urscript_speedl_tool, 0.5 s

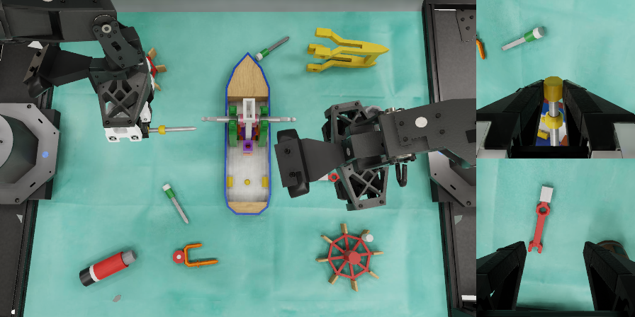R 164 548 95, -1 100 3, -18 -3 98, 43. L -166 539 155, -2 92 -39, -6 39 92, 13. Camera 687, -1 98 19, 100 1 0

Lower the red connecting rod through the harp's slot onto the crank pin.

speedl(in_tool([-0.005, -0.005, 0.079, 0.01, 0.01, 0.23]), a=5) # right
rq_move(81) # right
speedl(in_tool([0.000, 0.000, 0.000, 0.00, 0.00, 0.00]), a=5) # left
rq_move(255) # left
